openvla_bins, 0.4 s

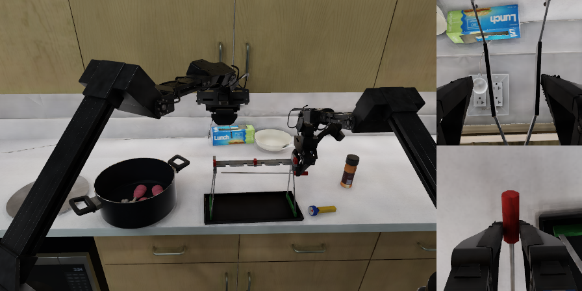R 273 90 936, 0 87 50, -5 49 -87, 14. L 13 -115 876, -2 33 94, -100 0 -2, 61. Camera 591, 0 -88 -47

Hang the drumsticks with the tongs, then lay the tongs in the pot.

128 119 123 128 128 128 0 127 127 131 128 128 128 228
